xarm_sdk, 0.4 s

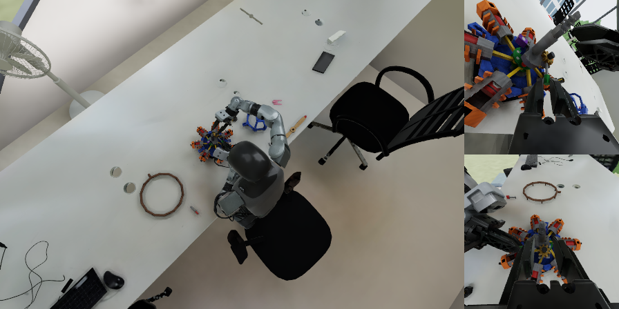R 328 -60 158, -4 87 -50, 100 5 -1, 27. L 270 -54 102, 88 -28 -37, 6 -73 69, 9. Camera -76 196 1235, 23 -20 -95, -68 -74 -1
right.set_servo_cartesian([327.8, -60.0, 157.8, -179.2, -60.1, 91.9])
right.set_gripper_position(279)
left.set_servo_cartesian([270.1, -53.8, 102.1, 118.6, -38.6, 53.5])
left.set_gripper_position(98)

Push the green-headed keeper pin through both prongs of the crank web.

right.set_servo_cartesian([327.5, -58.2, 159.5, -179.7, -60.2, 92.7])
right.set_gripper_position(285)
left.set_servo_cartesian([268.2, -65.2, 97.0, 116.3, -38.0, 54.8])
left.set_gripper_position(0)
